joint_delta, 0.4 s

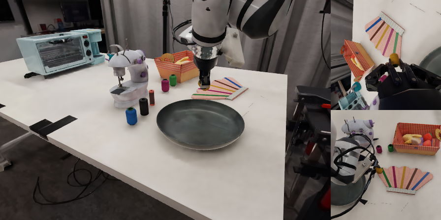R joints 4 28 -11 -130 -69 151 40, 523 -128 71, 12 -54 -83, -28 79 -55, 31. Camera 390 518 320, 36 -80 -49, -92 -39 -3

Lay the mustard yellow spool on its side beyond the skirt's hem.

R516523477511399378223470
